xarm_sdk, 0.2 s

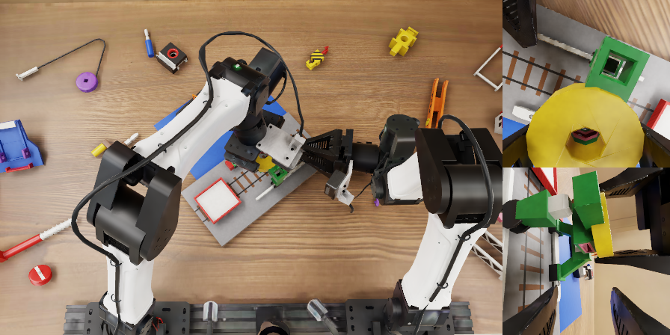R 327 -82 79, 18 98 -8, 23 4 97, 40. L 316 8 95, -13 -20 -97, -87 49 1, 68. Camera 29 21 890, 31 1 -95, -1 -100 -1
right.set_servo_cartesian([326.7, -82.2, 78.6, 94.9, -12.6, 168.7])
right.set_gripper_position(380)
left.set_servo_cartesian([315.7, 8.3, 95.4, 179.4, -13.8, -119.3])
left.set_gripper_position(645)

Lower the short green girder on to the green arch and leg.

right.set_servo_cartesian([326.4, -82.1, 78.5, 94.8, -12.5, 168.8])
right.set_gripper_position(386)
left.set_servo_cartesian([316.8, 8.3, 95.4, 179.6, -14.2, -119.8])
left.set_gripper_position(255)
